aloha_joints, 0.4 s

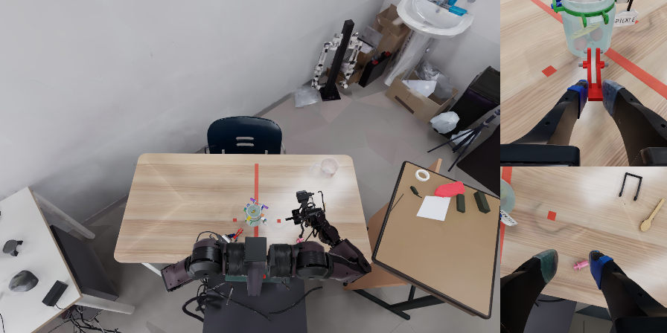R joints 1 55 -16 123 50 -22 -64, 259 -188 184, 41 10 -91, 25 -97 0, 30. L joints 5 -41 56 71 -25 4 -40, 193 95 57, 73 -60 -32, -65 -76 -4, 13. Camera -195 22 1337, 51 1 -86, 2 -100 0
[0.082, -0.710, 0.980, 1.233, -0.429, 0.074, -0.701, 0.15, 0.025, 0.960, -0.273, 2.155, 0.879, -0.385, -1.123, 0.33]

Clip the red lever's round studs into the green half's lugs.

[0.158, -0.590, 0.948, 1.241, -0.470, 0.213, -0.736, 0.00, 0.025, 0.960, -0.273, 2.155, 0.879, -0.385, -1.123, 0.33]
